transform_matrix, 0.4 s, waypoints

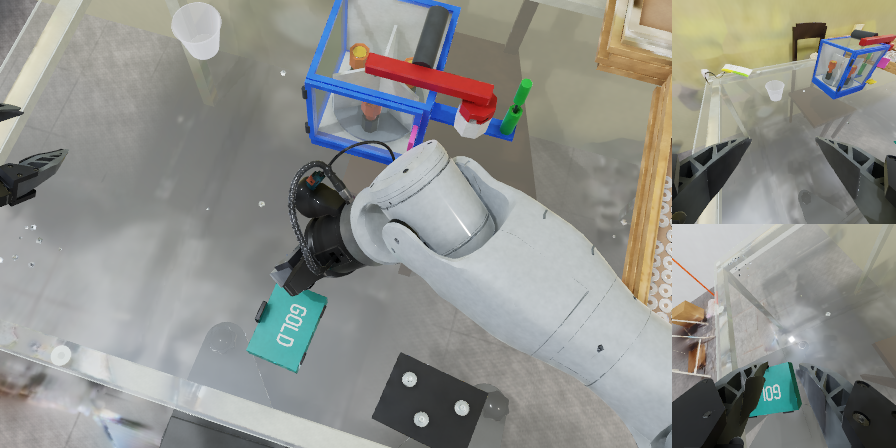R 313 74 83, -14 56 -82, 88 -30 -36, 39. L 355 404 154, 75 -32 -58, -40 -92 -1, 79. Camera 123 -42 834, 32 10 -94, 30 -95 0
right matrix: 0.447 0.884 -0.138 0.313 0.773 -0.304 0.558 0.074 0.451 -0.356 -0.819 0.083; gripper: 0.039
left matrix: 0.527 -0.400 0.750 0.355 -0.238 -0.916 -0.322 0.404 0.816 -0.008 -0.578 0.154; gripper: 0.079

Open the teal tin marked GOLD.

right matrix: 0.140 0.990 -0.024 0.264 0.970 -0.132 0.204 0.092 0.199 -0.052 -0.979 0.075; gripper: 0.038
